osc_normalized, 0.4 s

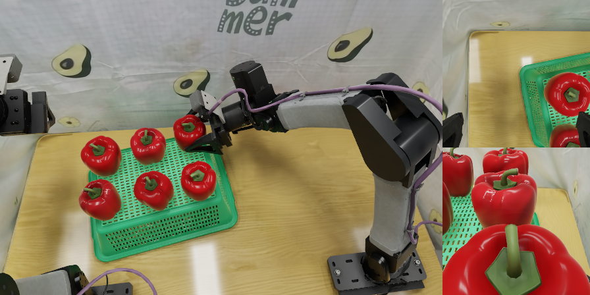R 314 64 147, -11 94 -31, 99 11 -3, 69. L 276 345 299, 45 -4 -89, -4 -100 2, 89. Camera -103 38 773, 51 -6 -86, -12 -99 0

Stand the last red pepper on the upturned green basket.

[-0.003, 0.000, 0.000, 0.002, -0.007, -0.003, -0.43, 0.000, 0.000, 0.000, 0.000, 0.000, 0.000, -1.00]
